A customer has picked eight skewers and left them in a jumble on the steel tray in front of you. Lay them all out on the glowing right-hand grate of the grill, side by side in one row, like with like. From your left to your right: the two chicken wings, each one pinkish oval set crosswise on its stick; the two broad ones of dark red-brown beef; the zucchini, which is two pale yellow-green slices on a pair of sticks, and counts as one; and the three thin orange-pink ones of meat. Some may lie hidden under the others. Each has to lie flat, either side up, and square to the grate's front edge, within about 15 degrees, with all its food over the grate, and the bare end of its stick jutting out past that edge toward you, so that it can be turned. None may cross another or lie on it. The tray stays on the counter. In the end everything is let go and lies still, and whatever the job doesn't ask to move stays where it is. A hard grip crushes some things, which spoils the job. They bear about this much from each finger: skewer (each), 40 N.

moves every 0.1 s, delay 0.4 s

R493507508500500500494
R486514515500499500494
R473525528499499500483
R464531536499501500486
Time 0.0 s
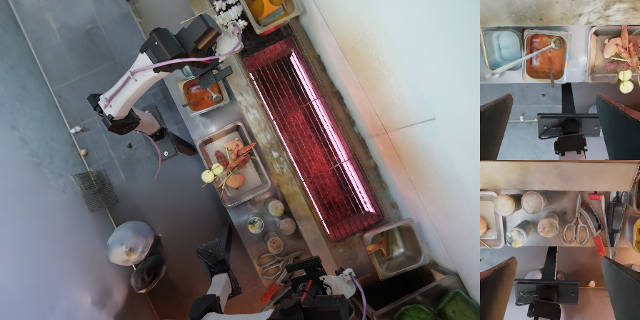C587 R547733184545587523545500411087 L475735334540589519542501409087

R457538541499503500477
R456541542499505500485
R456543542498507500479
R458543542498508500487
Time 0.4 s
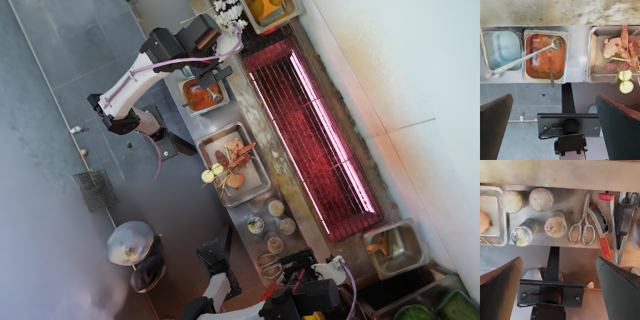C587 R539741194542587525551500414069 L475735334540589519542501409087

R459543542498509499484
R459542542498509499491
R459542543498508499490
R459543544498507499494
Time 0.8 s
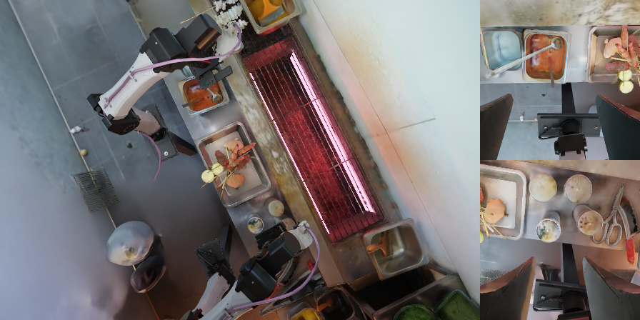C587 R521756211539588526557499418041 L475735334540589519542501409087

R458542545498505498495
R456542546497504498500
R455541546497503498500
R455539548498503498500
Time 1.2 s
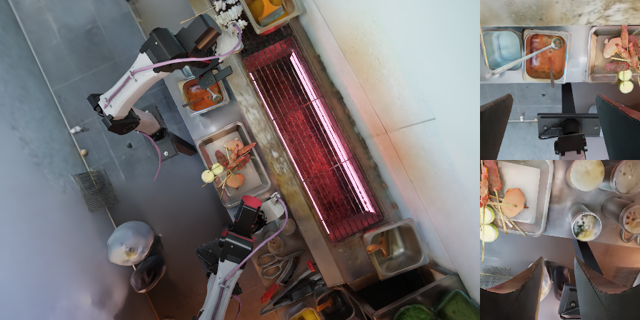C587 R504770226538590523559496419028 L475735334540589519542501409087

R457535552501502498500
R458535553502501498500
R471542539502502498500
R483548526503502498500
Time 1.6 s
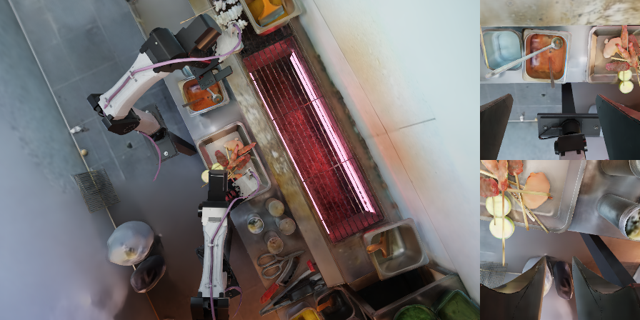C587 R487787240537591517562489422027 L475735334540589519542501409087

R496541512502503498500
R503536499499502497500
R504523495498502497500
R504512497499501497500
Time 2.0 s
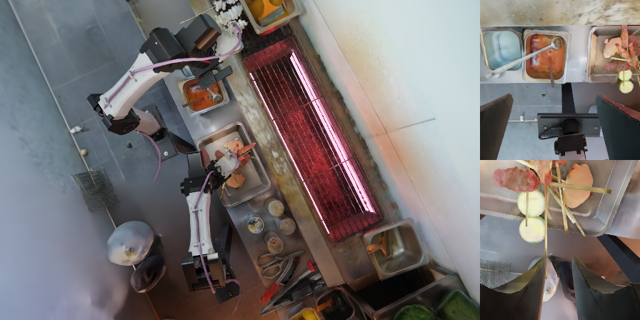C587 R475802254536591519563492423027 L475735334540589519542501409087

R503505499500501497500
R503504500500501497500
R503504499499501497500
R503504499499501497500
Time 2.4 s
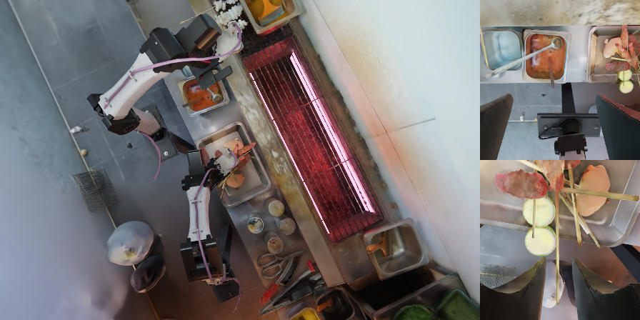C587 R475810254536591518562491422027 L475735334540589519542501409087

R502504499
R502503500
R501501500
hold
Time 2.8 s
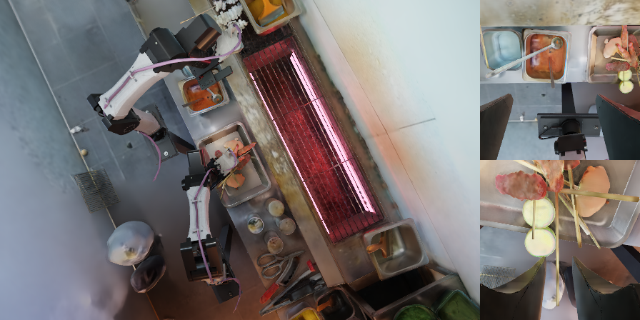C587 R475810254537591518562491422027 L475735334540589519542501409087

hold
hold
R499509502
R498519503500499501500
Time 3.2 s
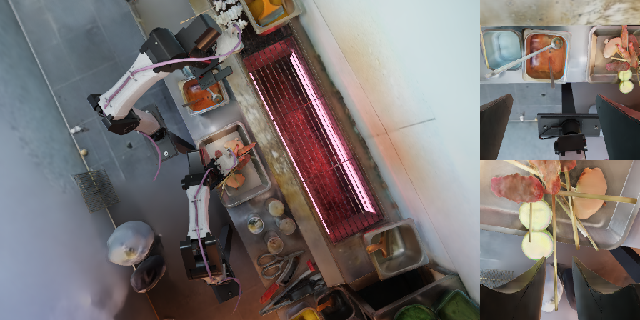C587 R476811254539590518561489422027 L475735334540589519542501409087

R499527501
R500530496
R501525494
R501520495
R501512496
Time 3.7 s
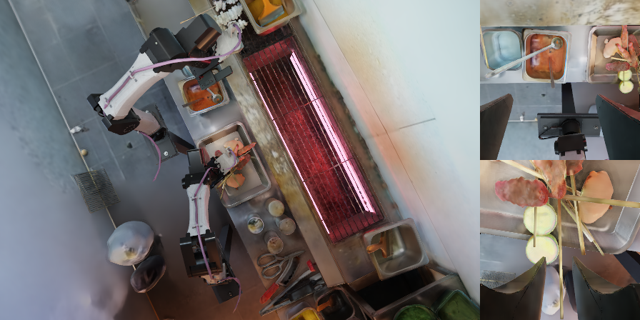C587 R475815256539590519561491421027 L475735334540589519542501409087

R500506497
R500502498
R500501498
R500501498
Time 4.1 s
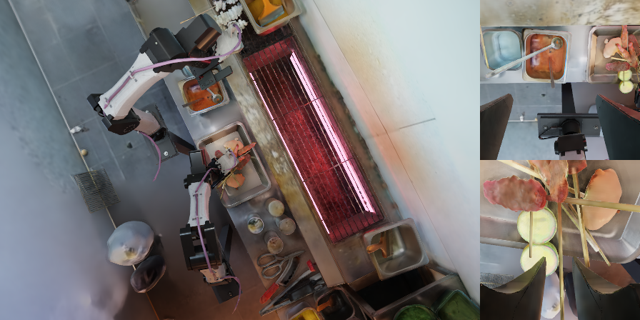C587 R475822255539590518561490422027 L475735334540589519542501409087

R500501498
hold
R500500500500499501490
R500500500500499501490
R499500500500499500487
R499500500500499500492
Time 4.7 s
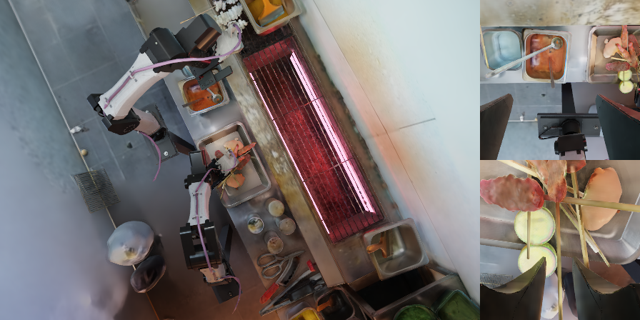C587 R476823254539590518561489422027 L475735334540589519542501409087

R500499500500500500487
R501499500500500500492
R500493500
R500487500
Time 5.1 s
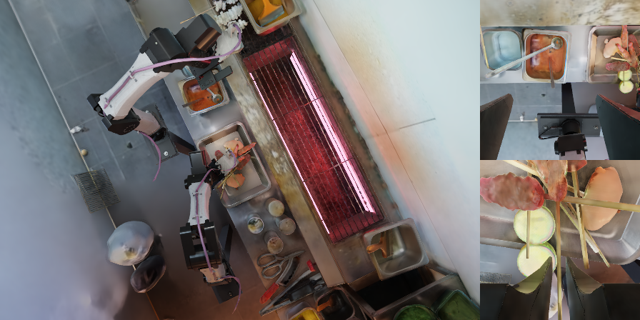C587 R475823254538591518562489422009 L475735334540589519542501409087

R500473501
R499458504
R498440511505500501497
R497428519508500501497
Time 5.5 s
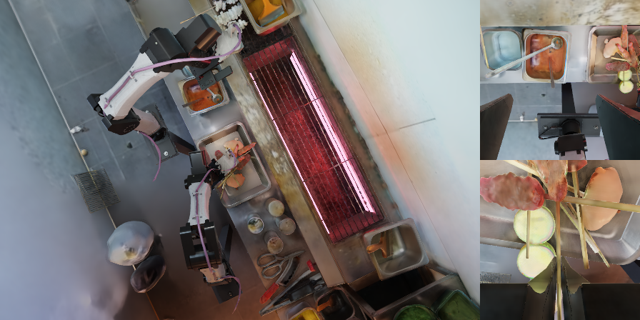C587 R475823254538591518562489423004 L475735334540589519542501409087

R497431519509500501497
R498439518509500501497
R499460513506500501497
R499475510505500501497
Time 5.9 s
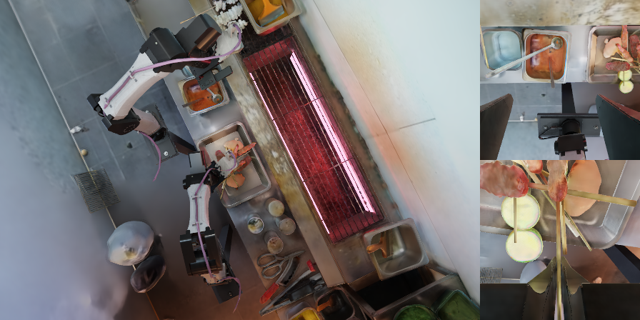C587 R476811250539591512562484424004 L475735334540589519542501409087

R499485508505500500497
R499486507504500500497
R499486507504501500497
R500486507504501500497
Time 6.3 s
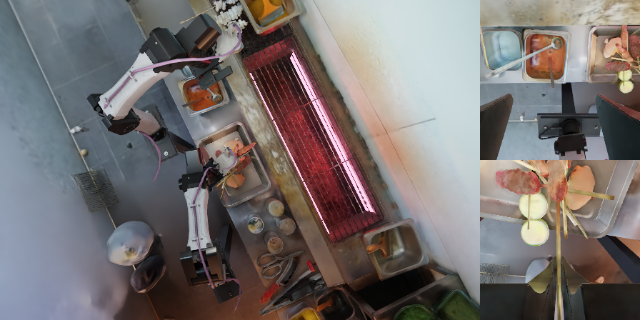C587 R475799253538591516563487423004 L475735334540589519542501409087

R500488507504501500497
R500490505504501500497
R500494503
R501498501
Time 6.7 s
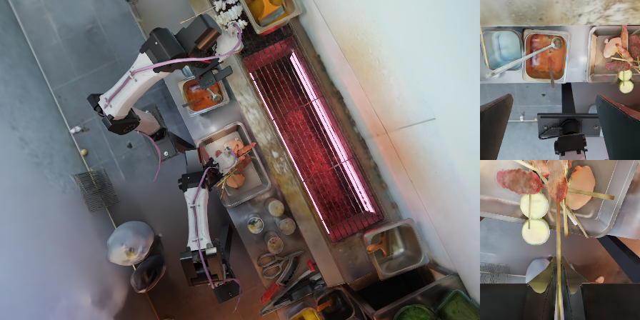C587 R475798254538591516563488423004 L475735334540589519542501409087

hold
hold
hold
R509492494502502498497
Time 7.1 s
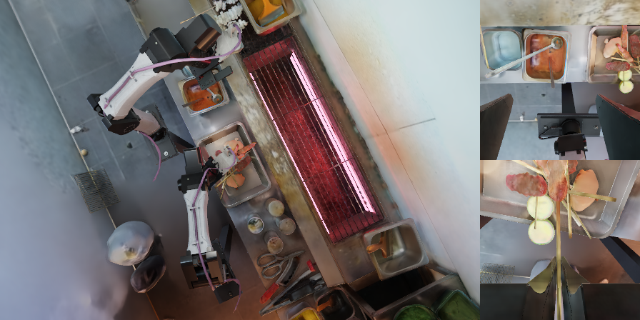C587 R475796255538591519563490423004 L475735334540589519542501409087

R516483488505503496497
R530469477510506492497
R543461466512509488497
R558461462512511486497
R566464461512511486497
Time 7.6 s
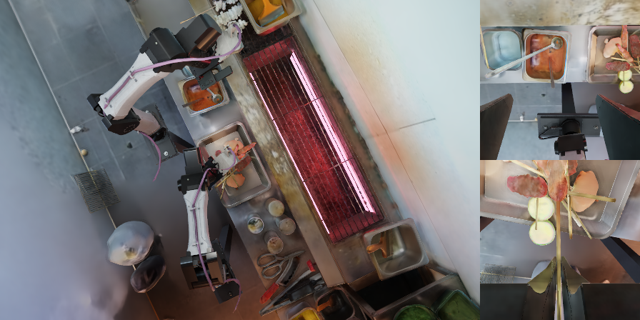C587 R476792255538590522562492422004 L475735334540589519542501409087

R575475461508509487497
R579485460503506487497
R580496462498502489497
R578504462494499492497
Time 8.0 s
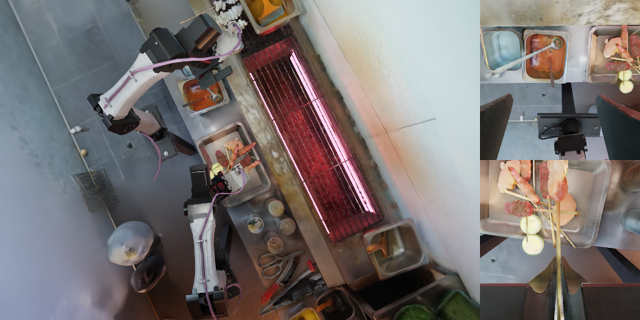C587 R488778246548582532554501416004 L475735334540589519542501409087

R575511464492496495497
R572515468492493498497
R569518471492491500497
R568519475493490501497
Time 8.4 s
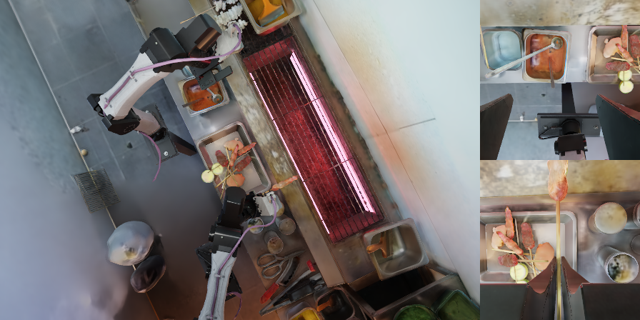C587 R520767234565568534539509408004 L475735334540589519542501409087

R556531484494489503497
R548535493496488502497
R528539503498488502497
R512546505497490504497
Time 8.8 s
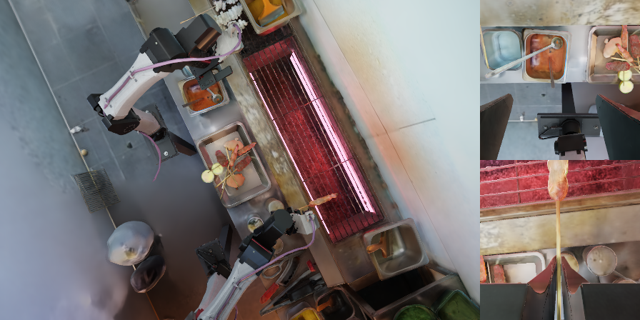C587 R549767222571564529534506406004 L475735334540589519542501409087

R497546504497492506497
R493543501496494506497
R494531499497495505497
R495524499498496504497
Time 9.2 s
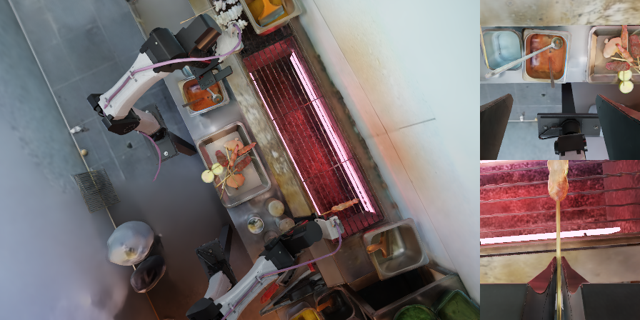C587 R563773220572562532538504408004 L475735334540589519542501409087

R495521499498496504497
R495521499498496505497
R495520498497497505497
R495520498497497504497
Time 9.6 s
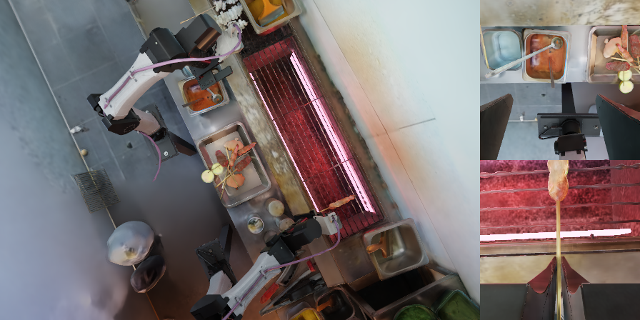C587 R563779221570563533540504408004 L475735334540589519542501409087

R495517499498497504497
R497510500499498502497
R499503501
R499503500
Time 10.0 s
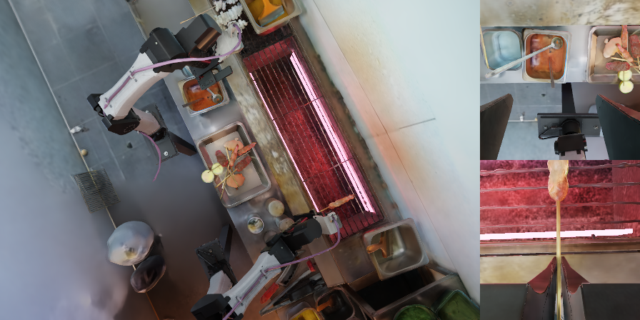C587 R563781221569565533541504409004 L475735334540589519542501409087

R498502500
R499502500
R499502500
R499502500
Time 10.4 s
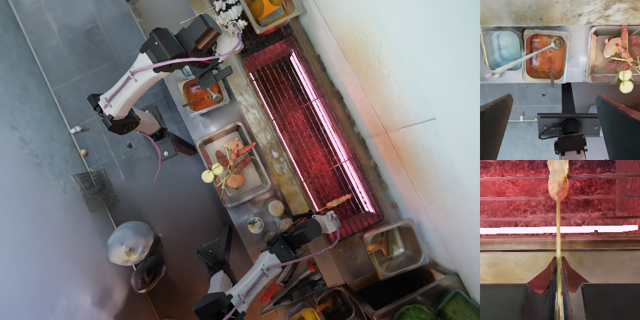C587 R562784221567566534542504409004 L475735334540589519542501409087

R499502500
R499502500
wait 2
R499501500500500501514
R499500500500500501509
R500497500500500500521
R501494500500500499513
R499480498500500499509
R497466497
